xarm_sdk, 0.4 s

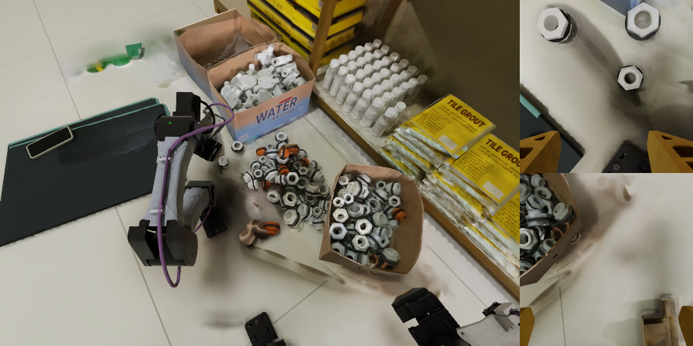R 271 -273 316, 47 0 -88, 1 -100 1, 93. L 80 365 159, 24 35 -90, 55 -81 -17, 51. Camera 33 -87 784, 22 41 -89, 89 -46 1
right.set_servo_cartesian([270.5, -273.3, 316.4, 179.3, -28.1, 1.0])
right.set_gripper_position(850)
left.set_servo_cartesian([80.1, 364.6, 158.9, -169.4, -23.1, 30.0])
left.set_gripper_position(467)

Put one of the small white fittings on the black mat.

right.set_servo_cartesian([270.4, -273.3, 316.4, 179.3, -28.1, 0.9])
left.set_servo_cartesian([122.5, 361.6, 167.0, -173.1, -31.5, 52.0])
left.set_gripper_position(422)
